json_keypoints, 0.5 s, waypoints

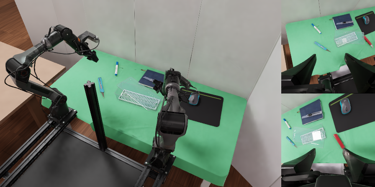R 235 -212 216, 33 20 -92, -15 -96 -26, 81. L 235 234 309, 47 -19 -86, -25 -97 7, 80. Camera -523 -464 1054, 62 32 -72, 46 -89 0
{"right": {"points": [196.0, -235.4, 326.8, 242.5, -163.3, 228.9, 227.7, -259.7, 202.9]}, "left": {"points": [179.2, 256.2, 413.2, 222.7, 185.4, 313.1, 247.8, 282.3, 305.9]}}

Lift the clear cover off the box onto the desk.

{"right": {"points": [270.1, -138.5, 244.9, 290.6, -74.6, 133.7, 258.3, -167.5, 118.8]}, "left": {"points": [317.9, 173.1, 352.2, 323.4, 102.7, 243.1, 354.4, 197.0, 229.8]}}
